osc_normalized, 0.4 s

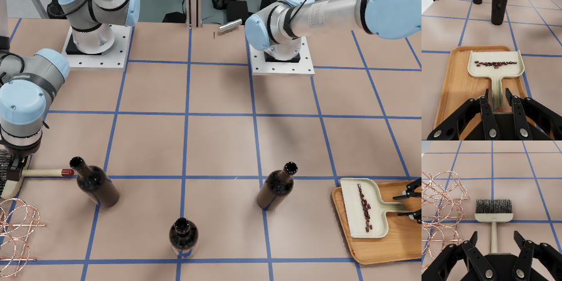R 548 -442 98, 1 -48 -88, -100 0 -1, 87. L 652 634 37, -7 -55 -83, -100 1 8, 45. Camera 872 47 801, -49 4 -87, 1 100 4

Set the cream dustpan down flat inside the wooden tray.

[0.000, 0.000, 0.000, 0.000, 0.000, 0.000, -1.00, -0.002, 0.003, 0.005, 0.000, 0.000, 0.000, 1.00]
